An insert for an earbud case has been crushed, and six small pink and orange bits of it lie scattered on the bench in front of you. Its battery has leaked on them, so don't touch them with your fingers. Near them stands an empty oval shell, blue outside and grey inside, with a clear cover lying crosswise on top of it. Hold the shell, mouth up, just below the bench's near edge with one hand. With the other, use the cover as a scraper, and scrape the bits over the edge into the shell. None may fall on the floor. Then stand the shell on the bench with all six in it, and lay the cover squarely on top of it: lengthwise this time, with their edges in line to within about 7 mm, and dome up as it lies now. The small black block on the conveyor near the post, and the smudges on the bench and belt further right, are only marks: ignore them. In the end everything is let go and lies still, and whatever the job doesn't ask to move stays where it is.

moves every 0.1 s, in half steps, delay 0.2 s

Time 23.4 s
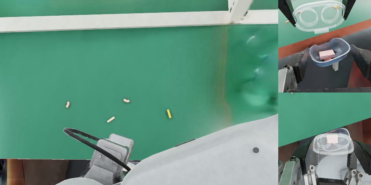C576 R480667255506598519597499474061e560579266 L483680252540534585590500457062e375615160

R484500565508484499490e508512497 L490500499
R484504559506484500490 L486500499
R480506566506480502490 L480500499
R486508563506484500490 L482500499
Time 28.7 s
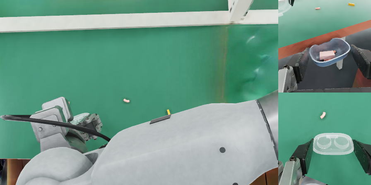C576 R453667279484590540593500537061e553576266 L469679252540533585591500458062e368603164

R462506559513478507490e510530497 L484500501
R482516535508488503490e512546495 L490500501
R497526508 L496502498
R498522496
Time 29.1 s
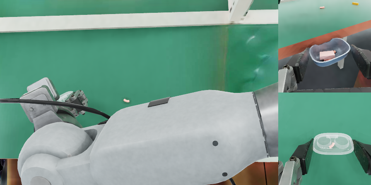C576 R447669289476586545588499548061e553579266 L467679252540533585591500458062e367601165

R500514500e504534496
R509508485496500498490e512536493
R516504469492500497490
R521498452492500497490
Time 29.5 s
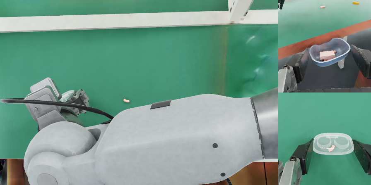C576 R448672288477587544588499548061e555585265 L467680252540533585591500458062e367601165

R528498442490500495490
R532498436488500495490e522512496
R532496436488498495490e522512496
R519498457492498499490
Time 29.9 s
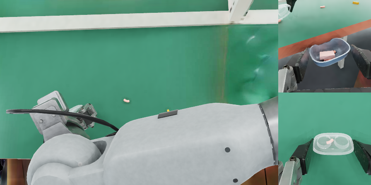C576 R453672278481591538588499548061e557587265 L467680252540534585590500457062e367601165

R516498465494498498490
R520498465494500496490
R517498463494500496490e502482504
R510498475e500476504
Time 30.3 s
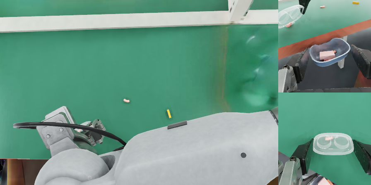C576 R458672269483593532587499548061e560587264 L467680252540534585590500457062e367601165

R511498483498500498490
R511498481
R509498483496500498490
R509500485e500478504
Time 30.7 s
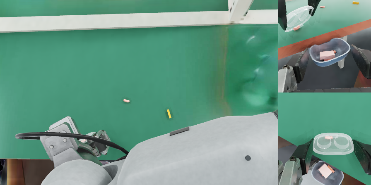C576 R460672265484594530588499548061e560584265 L467680252540534585590500457062e367601165

R507498489e498476504
R507498487498498498490
R507500485
R503498492
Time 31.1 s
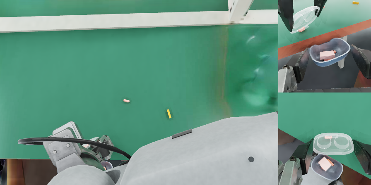C576 R462672262485595528588500548061e560582265 L467680252540534585590500457062e367601165

R502498496
hold
hold
hold
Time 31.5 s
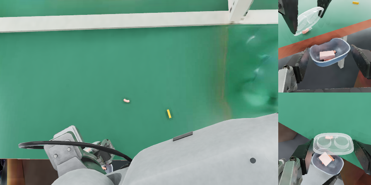C576 R462672260485595527587500549061e560582265 L467680252540534585590500457062e367600165

L494500500
L486500501
R507498487 L488500501
R514498475 L496500502
R518500465
R520504465e502488502
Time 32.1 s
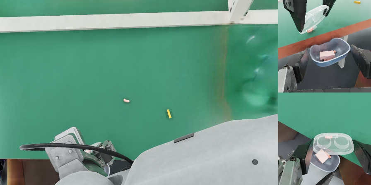C576 R463671259485595528588500548061e561581265 L465680252540534585590500457062e366599166

R519504463e500484502
R520500467
R514500475
R509502485
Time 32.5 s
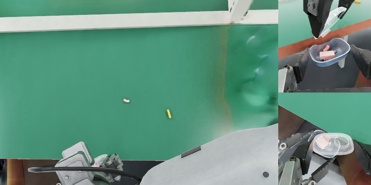C576 R467671252485595528588500548061e561580265 L465680252540534585590500457062e366599166

R504494496
R502484498e496476502
R508474526498508498490e508470501
R512470553498516498490
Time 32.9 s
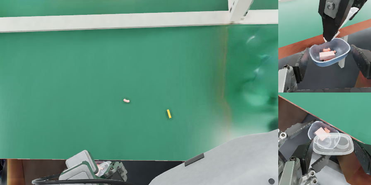C576 R468670250485595527588500548061e563579265 L465680252540534585590500457062e366599166

R517480575498518500490 L506500500
R517492575498516500490 L512500499
R519498567498514498490 L514498499
R517500565498514500490 L520498499
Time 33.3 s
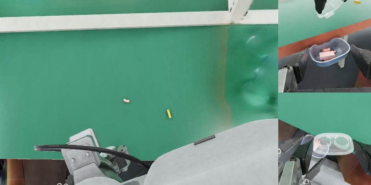C576 R472666261489596526592500539061e566575265 L466680252540534585590500457062e367600165

R519502571498514500490 L526498498
R519504567498514498490 L526496500
R517502567498514498490 L532496500
R519502571498514500490e518516495 L538496499
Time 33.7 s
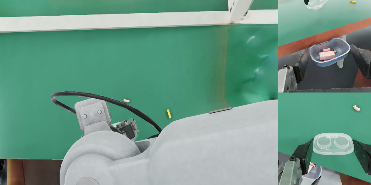C576 R476667274493596526595499530061e571575264 L470680252540534585590500457062e369604164

R519502569498514500490e518520495 L538496499
R518506559496516500490 L542498501
R516506557496518500490 L550498501
R511514539498512500490 L550498501
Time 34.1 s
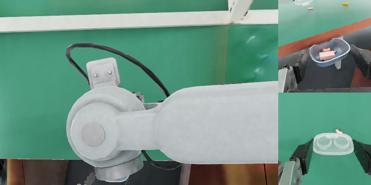C576 R479667286495597525598500521061e573577263 L478680252540534585590501457062e373611161

R503524516 L542498501e531538482
R500524498 L528498500
R500518496 L518502499
R501508482e504518498 L508504499
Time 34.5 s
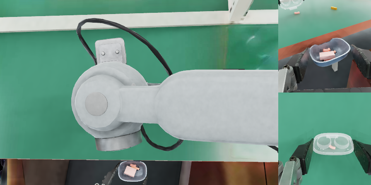C576 R481670292496597524599500515061e573578263 L486679252540533585590500457062e377618159

R504506466e508518495
R506504441
R507500433
R509502425
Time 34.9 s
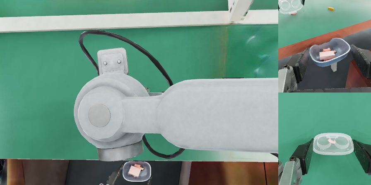C576 R481671286497597524599500515061e574581263 L487680252540534585590500457062e379619158

R511504423
R507504449
R505504458
R507502459e498488502
